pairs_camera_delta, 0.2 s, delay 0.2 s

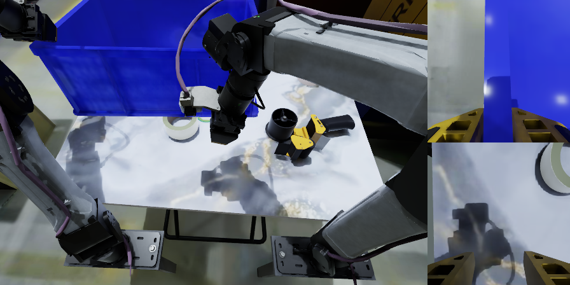R 7 -29 500, -32 52 79, 1 -83 55, 39. L -412 -259 542, 3 1 100, 100 -1 -3, 20. Camera 562, -1 -54 -84

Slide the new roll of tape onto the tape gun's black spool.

R: rotation rx=+0.0 ry=-0.1 rz=+0.0 grip=-1 | L: position x=+3 y=-8 z=-5 rotation rx=+2.4 ry=+1.0 rz=-1.8 grip=-20
